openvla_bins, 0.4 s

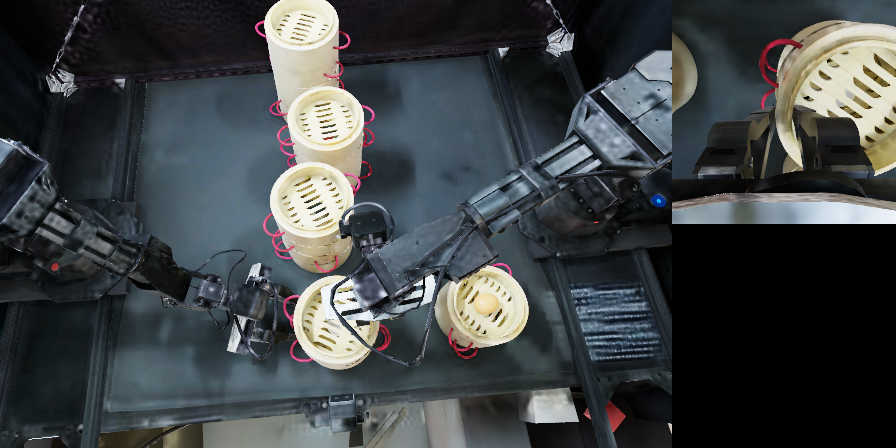R 58 131 630, 1 36 93, -99 16 -5, 12. L -68 175 740, 85 36 39, 22 -91 36, 42. Camera 778, -2 -37 -93

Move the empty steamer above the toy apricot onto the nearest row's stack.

128 128 127 128 128 128 0 128 128 128 128 128 128 0
